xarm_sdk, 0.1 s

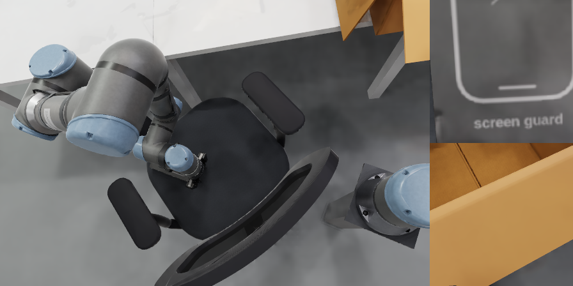R 376 -537 413, 45 -2 -89, -1 -100 2, 88. L -97 94 -271, 0 3 -100, 100 5 0, 52. Camera -162 -254 833, 17 30 -94, 40 -89 -21
right.set_servo_cartesian([375.8, -537.2, 413.4, 179.0, -26.6, -0.1])
right.set_gripper_position(850)
left.set_servo_cartesian([-96.8, 93.8, -271.1, 180.0, -1.9, 92.7])
left.set_gripper_position(505)

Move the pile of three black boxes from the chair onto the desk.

left.set_servo_cartesian([-93.5, 118.9, -270.1, 180.0, -2.1, 95.6])
left.set_gripper_position(510)
